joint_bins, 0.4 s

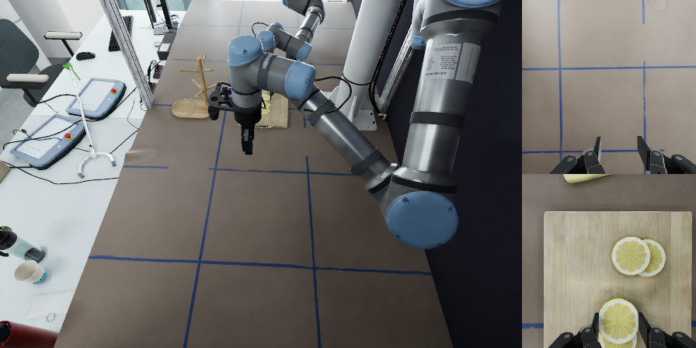R joints 26 -46 87 -91 108 163, 402 -37 43, 0 0 -100, -100 3 0, 57. L joints -76 -95 -129 -61 -134 -20, 436 547 344, 0 0 -100, -2 -100 0, 56. Camera 379 1117 999, 2 -58 -82, -100 -4 0

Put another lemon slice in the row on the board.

128 128 126 130 128 128 49 128 128 128 128 128 128 162
